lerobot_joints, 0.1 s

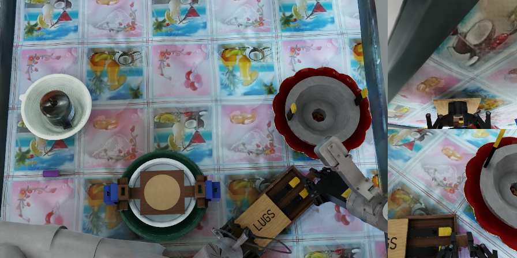R joints 81 80 -125 -120 70 13 -7, 350 -226 34, 49 42 -77, 65 -76 0, 17. L joints -46 19 89 -121 74 -40 -77, 237 -87 33, 30 -36 -88, 76 65 0, 14. Camera 130 21 1089, 30 -1 -95, -3 -100 0
{"right_j1.pos": 81.0, "right_j2.pos": 80.1, "right_j3.pos": -125.0, "right_j4.pos": -120.1, "right_j5.pos": 70.2, "right_j6.pos": 12.8, "right_j7.pos": -7.2, "right_grip.pos": 24, "left_j1.pos": -46.0, "left_j2.pos": 19.3, "left_j3.pos": 89.0, "left_j4.pos": -120.8, "left_j5.pos": 73.5, "left_j6.pos": -40.1, "left_j7.pos": -76.7, "left_grip.pos": 20}

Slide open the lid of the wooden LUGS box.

{"right_j1.pos": 81.0, "right_j2.pos": 80.1, "right_j3.pos": -125.0, "right_j4.pos": -120.1, "right_j5.pos": 70.2, "right_j6.pos": 12.7, "right_j7.pos": -7.2, "right_grip.pos": 0, "left_j1.pos": -46.1, "left_j2.pos": 21.3, "left_j3.pos": 90.2, "left_j4.pos": -123.4, "left_j5.pos": 73.6, "left_j6.pos": -39.5, "left_j7.pos": -77.2, "left_grip.pos": 0}
